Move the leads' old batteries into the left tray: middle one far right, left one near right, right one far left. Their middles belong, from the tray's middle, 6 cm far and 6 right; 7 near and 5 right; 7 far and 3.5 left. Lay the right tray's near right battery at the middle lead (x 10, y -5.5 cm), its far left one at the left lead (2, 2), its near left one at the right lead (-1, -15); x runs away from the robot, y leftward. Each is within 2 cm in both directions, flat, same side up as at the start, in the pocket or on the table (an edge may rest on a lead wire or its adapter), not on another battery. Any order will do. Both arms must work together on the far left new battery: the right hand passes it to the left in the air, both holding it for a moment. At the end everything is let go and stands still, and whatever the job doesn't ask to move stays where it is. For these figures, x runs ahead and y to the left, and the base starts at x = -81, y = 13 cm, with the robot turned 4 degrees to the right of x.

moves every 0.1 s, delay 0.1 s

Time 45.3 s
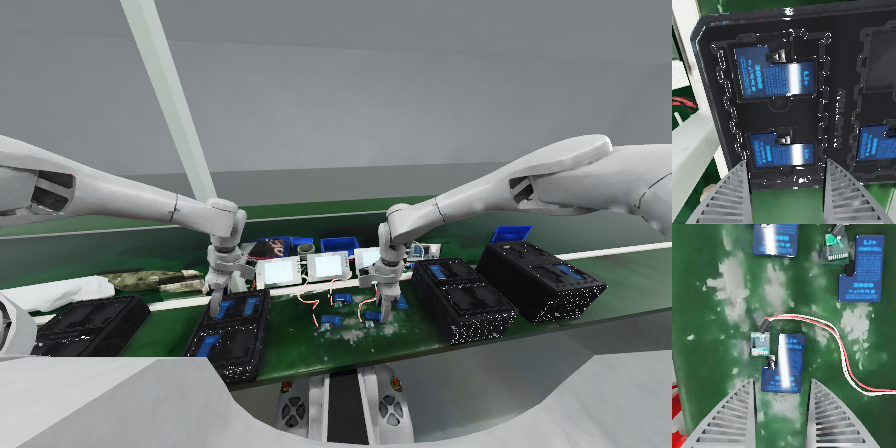C528 R542655365502600502492498600057e596526323 L402638362468595497508500400079e402503308 E500530

R510458507502477494500 L550492502500524500500
R515455509503475494500 L555495502500526500500e519486511
R520457511503475494500 L558497502501527500500
R525459514503475494500e515465486 L558498503501528500500
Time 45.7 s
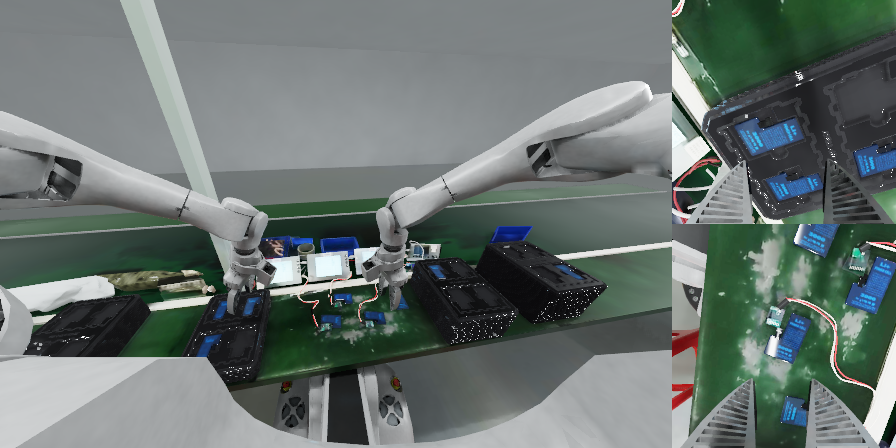C528 R548641367510599506460498592057e597511323 L421636363469595508476500403079e407499311 E500530

R530464515504475494496e519470482 L558501502500528500504
R533470514504475494500 L558503500500527500500
R535474514504475495500 L558504500500527500500
R536476516505475496500 L558506499500528500500
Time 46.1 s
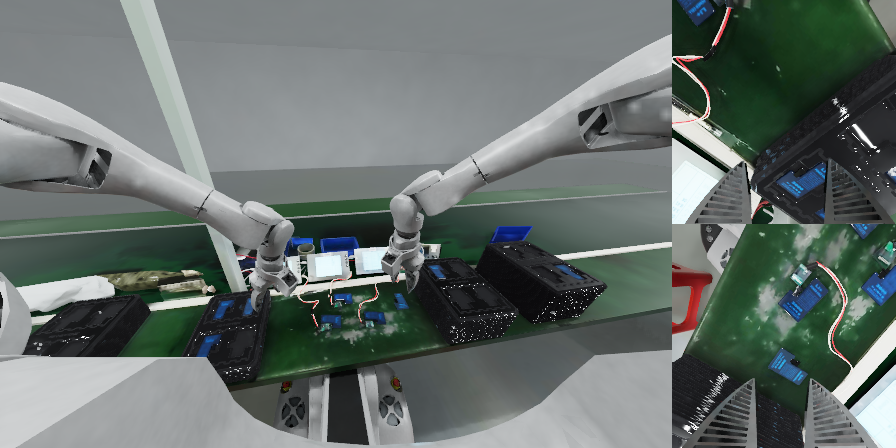C528 R561629374515597517429499571053e604499316 L444636364474595519442501418081e416496316 E500530

R537480517506475496500 L558509498500528500500
R537483517506475497500 L558511497499528500500
R537488517506476498500e531500466 L558513497499527500500
R538490518507476498500e533509464 L556514499500527500500
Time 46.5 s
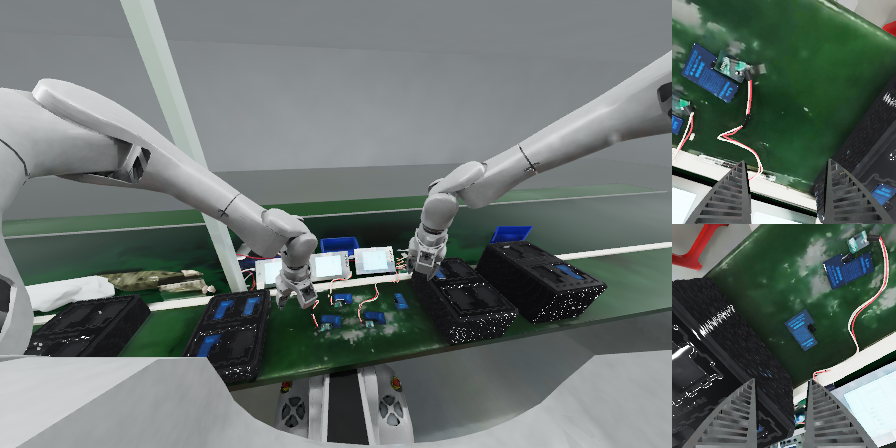C528 R577623381513595530408500540053e614493305 L467638364483595527416501446082e427496321 E500530

R541497516507477499500 L555518498500527500500
R540499516506476500500 L554521497500527501500
R534502515506479501500e522523470 L546524497500524501500
R530505513506483501500e520530474 L538526496499521500500e522518507
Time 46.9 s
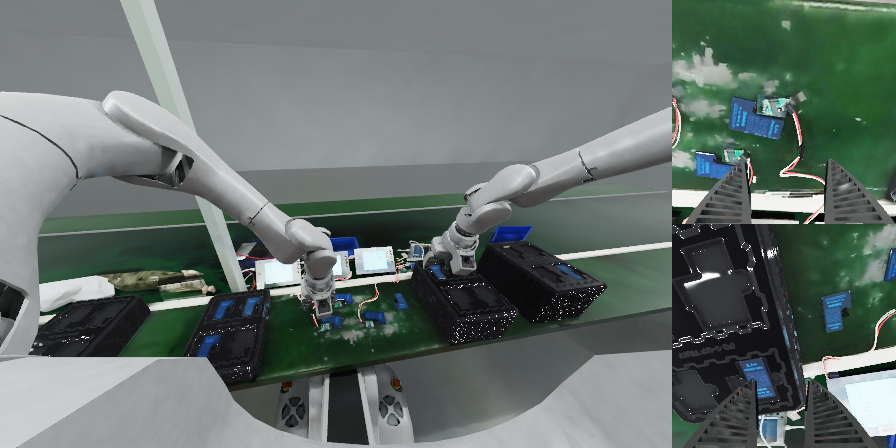C528 R593622389502591542400500505053e624497293 L488645364494594532402501479082e439499326 E500530

R520511506503489502500 L523524496499515500500e513517505
R514513502502492501500 L513522496499511500500
R507510501502494500500e507522490 L506516497500508500500
R502507501501497501500e507525490 L503511497500505500500
